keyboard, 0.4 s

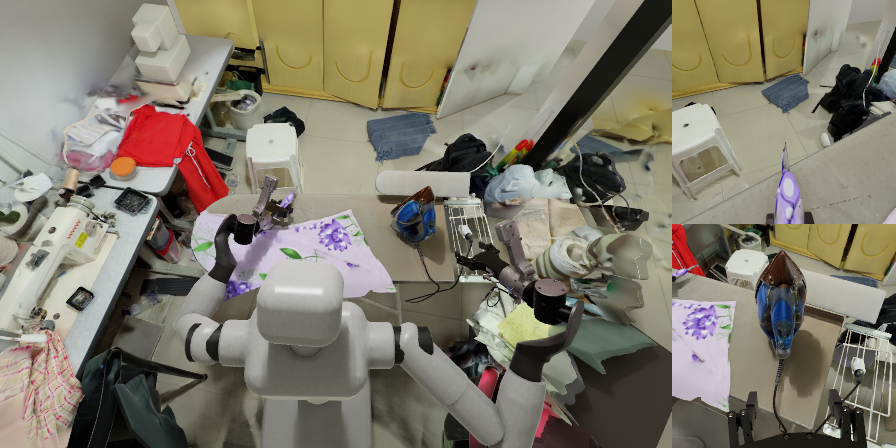R 388 887 401, -31 60 74, 92 0 39, 71. L -170 1130 691, 36 58 72, 89 0 -45, 31. Camera 1327, 2 88 48, 100 -2 0

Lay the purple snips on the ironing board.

L> d1 f21 w1 z18
